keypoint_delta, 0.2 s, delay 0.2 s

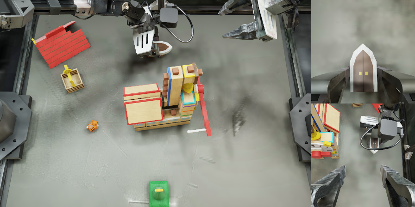R 166 595 453, -65 76 6, -8 -15 99, 53. L 5 805 525, 46 89 1, 2 0 -100, 43. Camera 839, 0 92 38, 100 0 0

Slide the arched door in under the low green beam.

R500500500500501496500499504 L503500496499501487501501509
